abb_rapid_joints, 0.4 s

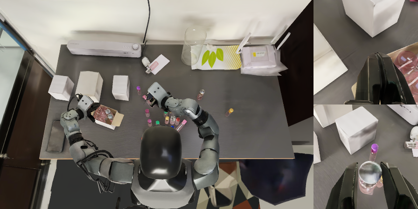R joints -75 -23 23 -10 76 74 -23, 329 67 198, 52 65 -55, 78 -62 1, 22. L joints -27 65 6 39 -26 6 -72, 310 318 93, 63 -55 -56, -67 -75 -2, 0. Camera -31 16 1053, 35 2 -94, 4 -100 -1
T_ROB_R: MoveAbsJ [-75.1,-23.1,22.9,-9.5,76.0,74.4,-22.9], vmax, fine, tool0;
T_ROB_R: g_MoveTo 22.5;
T_ROB_L: MoveAbsJ [-27.1,64.5,5.9,39.1,-25.9,6.2,-71.8], vmax, fine, tool0;
T_ROB_L: g_MoveTo 0.0;

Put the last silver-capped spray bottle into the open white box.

T_ROB_R: MoveAbsJ [-91.9,-9.5,33.8,10.5,67.0,67.5,-7.6], vmax, fine, tool0;
T_ROB_R: g_MoveTo 12.0;
T_ROB_L: MoveAbsJ [-27.1,64.3,5.3,39.6,-25.6,6.6,-72.0], vmax, fine, tool0;
T_ROB_L: g_MoveTo 0.4;
